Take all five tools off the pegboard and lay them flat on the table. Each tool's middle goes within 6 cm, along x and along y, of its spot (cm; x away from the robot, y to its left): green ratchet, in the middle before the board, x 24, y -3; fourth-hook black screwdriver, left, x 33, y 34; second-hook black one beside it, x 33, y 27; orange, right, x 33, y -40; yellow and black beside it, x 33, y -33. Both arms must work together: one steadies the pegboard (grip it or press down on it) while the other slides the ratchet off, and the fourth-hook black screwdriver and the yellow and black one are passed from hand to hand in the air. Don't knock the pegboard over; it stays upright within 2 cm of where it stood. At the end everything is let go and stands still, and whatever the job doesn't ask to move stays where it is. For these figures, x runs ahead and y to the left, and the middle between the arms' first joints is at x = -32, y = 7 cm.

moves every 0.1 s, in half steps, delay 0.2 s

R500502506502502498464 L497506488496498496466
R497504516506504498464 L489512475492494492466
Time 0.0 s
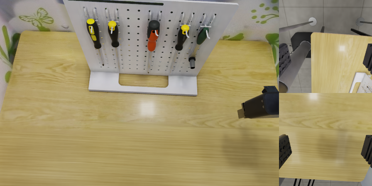C572 R582626277501600503600499506080e595608210 L365575236500600501495499600080e320572212

R497506520508502498481 L480524455487488483482e449514440
R497506520508502496495 L475534437481484477495e430520411
R497510530512506495500 L460546412471478473500
R496514542518506493500e505506488 L459556394464474466500
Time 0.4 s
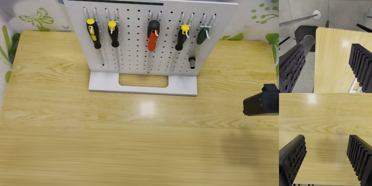C572 R583627280503600508600496504045e595608209 L364579228513599492489509599047e314576201

R496518552524506493500e507508482 L457560384460472466500
R497522558528506493500 L458560380457470468500e433510299
R497522558528506495500 L464560376455470472500e444486295
R493522556528504497500 L466558372453470476500
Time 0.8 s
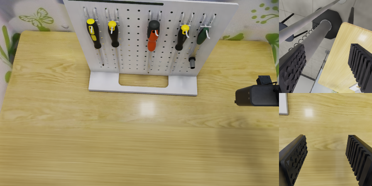C572 R583630292509596526600491498044e594611205 L357591206542586473478539589047e302582168

R494522552530502499500 L480558373451468480500
R494522548530500501500 L488558373449468484500
R494518542530498505500e518516457 L510558378451464486500
R496516538530496505500e524516455 L530560383452458490500
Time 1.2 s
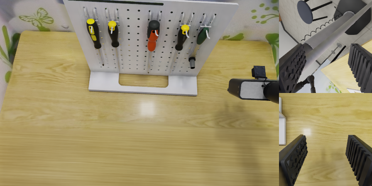C572 R582634304511587548599490495044e594614197 L354603182564566461470569565047e296576130

R502514532528494505500 L555564396462454492500
R499512526528494509500 L574564409470450493500
R499506518527496511500 L592562428476448491500
R499504512525496511500 L603560447482444493500
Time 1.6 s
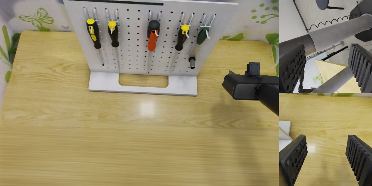C572 R580636312503573568600497498044e598618187 L364617163581552472457584533047e303567100

R498502508527496511500 L611556471490442494500
R498498502527498513500 L617550492494442494500e654520383
R498494496525500515500 L617544516496442492500e665530406
R496490492525502515500 L616538538498442490500
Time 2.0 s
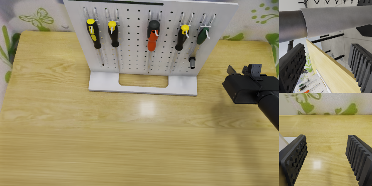C572 R579634315494557582600507502044e601620175 L386630158587549505451587507047e328568075

R493486488527502513500 L611532557502446490500
R491484484525504513500 L609528569504452492500
R487482481525506515500 L602522581506458496500
R485476481527506515500 L598516589508464498500
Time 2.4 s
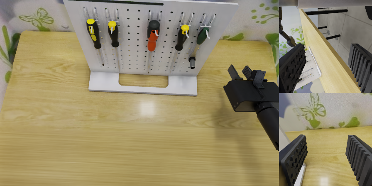C572 R578630313491538592599516503044e601622163 L408640169579546540455589489047e361574063

R477474477525508511500 L592510596510472502500
R473472477528508509500 L587508602512478507500
R461468478530508507500 L581506606513486515500
R455466480528510503500e423506468 L579506608513492521500e595552559
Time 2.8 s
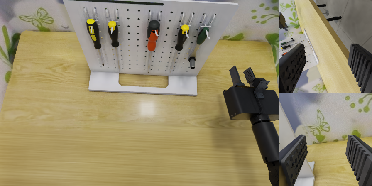C572 R574622309493515599597524503044e594624153 L427645188566546560453587485047e387582066

R445464485526510499500 L575502614517502531500e583560572
R440466489526508495500 L571498617518508539500
R436468495524506493500 L563494617520514545500
R434470499521506489500 L559490615520518547500
